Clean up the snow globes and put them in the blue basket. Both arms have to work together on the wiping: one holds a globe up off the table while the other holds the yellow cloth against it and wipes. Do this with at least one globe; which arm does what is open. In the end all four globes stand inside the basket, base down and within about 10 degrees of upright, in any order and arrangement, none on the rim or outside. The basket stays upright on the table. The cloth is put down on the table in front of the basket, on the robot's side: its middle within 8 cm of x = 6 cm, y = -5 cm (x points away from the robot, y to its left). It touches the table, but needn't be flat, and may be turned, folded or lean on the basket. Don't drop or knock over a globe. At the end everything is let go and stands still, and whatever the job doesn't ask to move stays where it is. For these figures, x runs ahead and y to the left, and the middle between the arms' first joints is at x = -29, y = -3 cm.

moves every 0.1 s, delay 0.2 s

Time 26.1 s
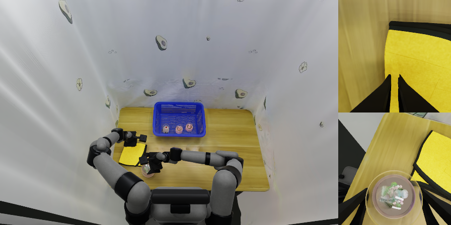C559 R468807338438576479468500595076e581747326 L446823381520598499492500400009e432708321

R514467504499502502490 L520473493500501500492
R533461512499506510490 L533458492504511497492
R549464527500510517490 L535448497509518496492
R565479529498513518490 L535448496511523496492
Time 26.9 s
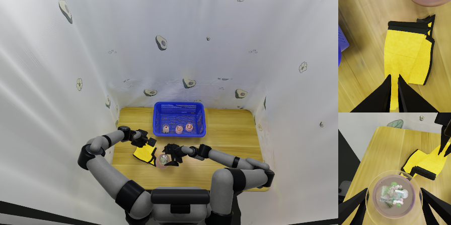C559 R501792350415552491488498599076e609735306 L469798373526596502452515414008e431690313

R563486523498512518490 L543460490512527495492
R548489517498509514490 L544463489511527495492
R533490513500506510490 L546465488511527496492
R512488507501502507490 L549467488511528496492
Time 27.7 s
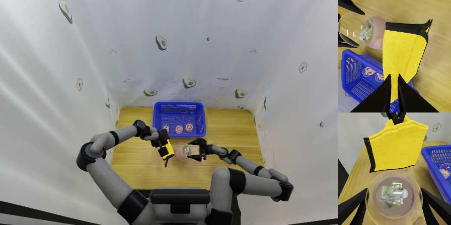C559 R529789359404527506507503600076e617727294 L507773363541591504411541482009e439678312

R497489505502500502490 L549500494502507498492
R498491504 L536504496
R499494502 L531501497
R499496500 L518498500
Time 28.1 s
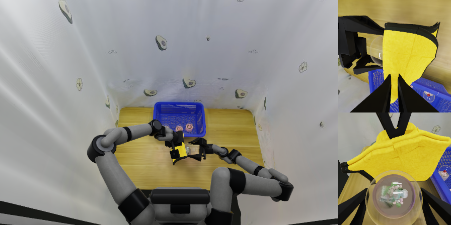C559 R529787360404526507507502600076e617727294 L524774361543590502410543493009e446678317

R499498500 L508497500
R499499501 L503496501
L502496502
L502497502
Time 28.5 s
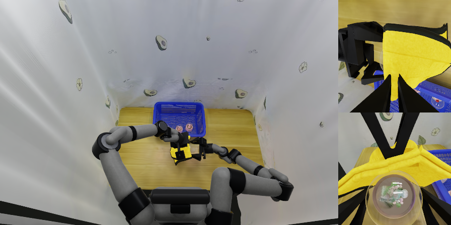C559 R528786360404525507507501600076e617727294 L527774360543590502410543494009e448679319

L501498501
hold
hold
hold
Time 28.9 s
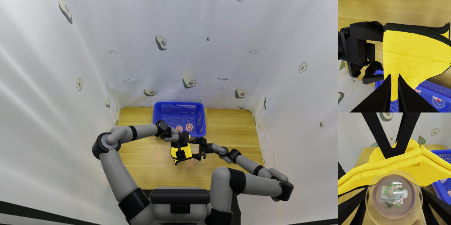C559 R528786360404525507507501600076e617727294 L527773361543590502410544494009e448679319

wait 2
L502507488
L503514476
L500513478
L498505492
L498500515
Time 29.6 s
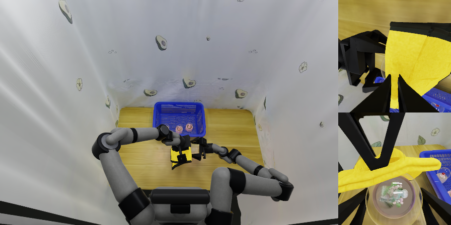C559 R529787360404526507507501600076e617727294 L529777353543590501410543493009e448679319

L498499527
L500501534
L503505527
L502506514
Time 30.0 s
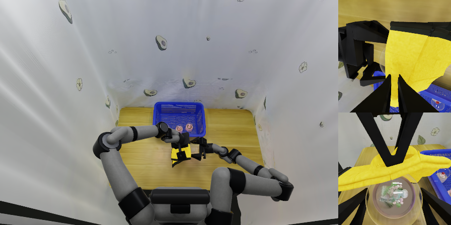C559 R529787360404526507507501600076e617727294 L528775364544590504411544492009e449681321

L499505504
L496503486
L495501474
L495504464
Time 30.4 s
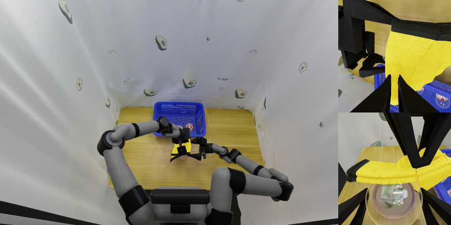C559 R529787360404526507507501600076e617727294 L529776365544590503411544492009e449682322

L494505468
L495504480
L496502493
L497500514
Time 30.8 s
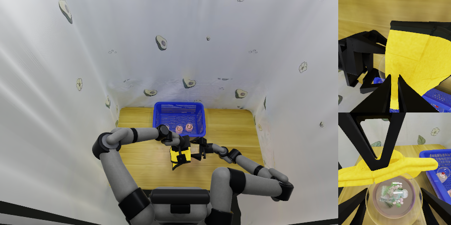C559 R528786360404526507507501600076e617727294 L528777354543590501410543493009e448679320

L498499527
L500501534
L503505527
L502506513
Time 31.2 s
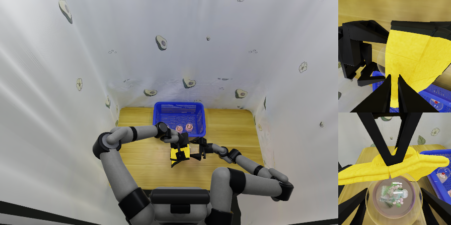C559 R528786360403525507507501600076e617727295 L527776364544590504411544492009e448681321

L499505503
L497503484
L495502472
L495504464
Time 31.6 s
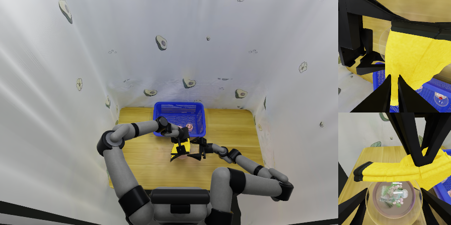C559 R528786360404525507507501600076e617727295 L528776367545589503411545492009e449682322

L494505468
L495505479
L497503491
L497500515
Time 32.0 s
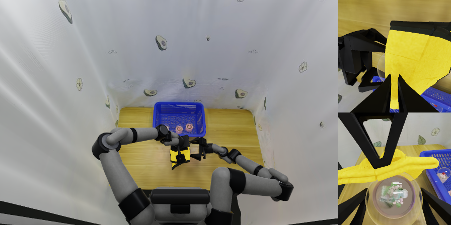C559 R528786360404525507507501600076e617727295 L527777354543590501410543493009e448679319

L497500527
L498500522
L501502502
L502503494
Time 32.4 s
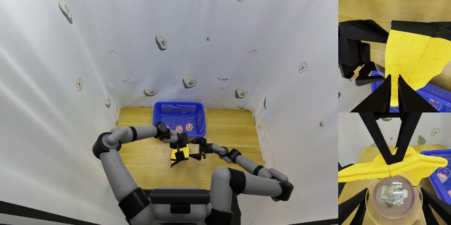C559 R528786360404525507507501600076e617727295 L525776363544590505411544491009e448680320

L501502495
L500502495
L500502496
L500502497
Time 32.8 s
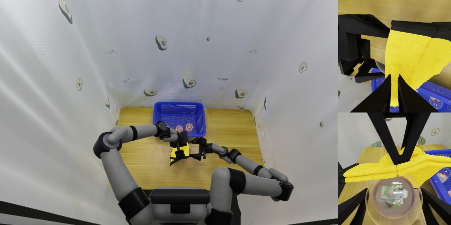C559 R528786360404525507507501600076e617727295 L526777363544590504411544492009e448680320

L500502497
L500501498
hold
hold
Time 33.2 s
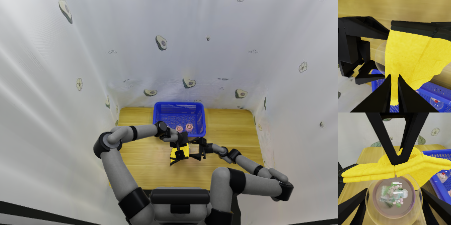C559 R528786360404525507507501600076e617727295 L526777362543590503410544493009e448680321

hold
L484503499500499501492
L468505498500498503492
R510487507499505497490 L456510500499497505492
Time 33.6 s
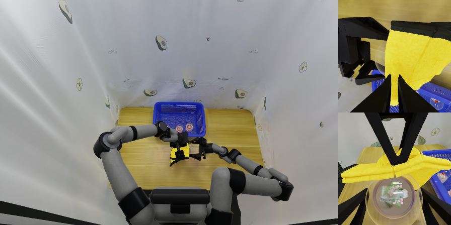C559 R528786360404525507507501600076e618726294 L525777361543590503410543493009e447680320

R520474514497509494490 L455510506500496504492
R519471528496512491490 L465517508501496504492
R513478537495514490490 L469526509501495505492
R493487545495514491490 L488534507501496504492
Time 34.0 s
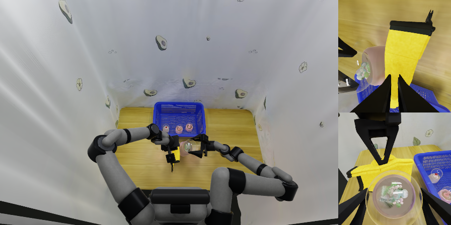C559 R533778366406531515517504598076e618720295 L509784359536593501407536490009e444681318

R478491550495514490490 L500540507501496504492
R470494553495514491490 L514540506500497504492
R469493553496514491490 L518539507500497505492
R470494554496514491490 L523537509500496505492
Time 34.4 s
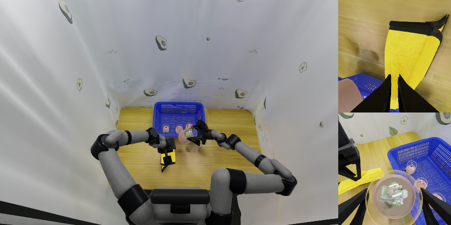C559 R527775385417547530538508592076e614720303 L508798361532595503406532486009e446688323

R469494553495514491490 L528534509500497505492
R468492553495514491490 L533529509500497504492
R466491553496514491490 L535526510500496504492
R466498551496514491490 L528521509500496503492
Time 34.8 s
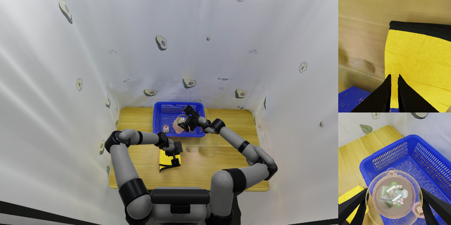C559 R517775407433561542558508581076e600727320 L518813363524597503404524484009e455699332

R466506549496513490490 L522516508500497502492
R472526537495513490490 L510508507500497502492
R477538527496513490490 L503502507
R488553510495509492490 L500498507
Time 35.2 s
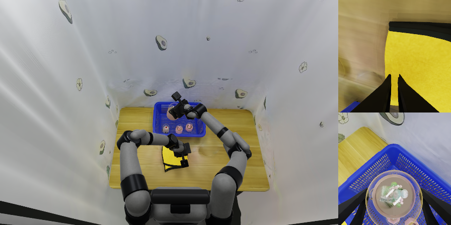C559 R505780428453572551576503565076e577732335 L527821364520598502404520482009e462707336

R493560498496506495490 L498498508
R498554494498503497490 L499498508
R504545496499502497490 L499498508
R501528497 L499498506
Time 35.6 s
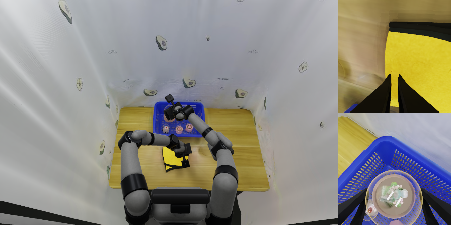C559 R503799429461576551581502559076e565737338 L527821364520598503404520482009e463708336

R496516498 L499499502
R496507498
R498505498
R500505497
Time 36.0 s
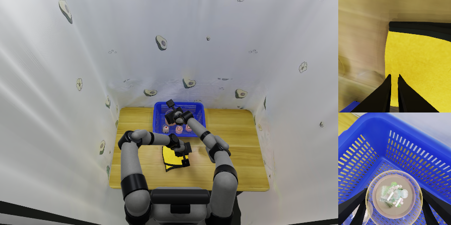C559 R503806429462576552582501558076e563741337 L527820365520598503404520481009e463708336

R500505497
R500505497
R501505497
R501505498
R501504498
R501504498
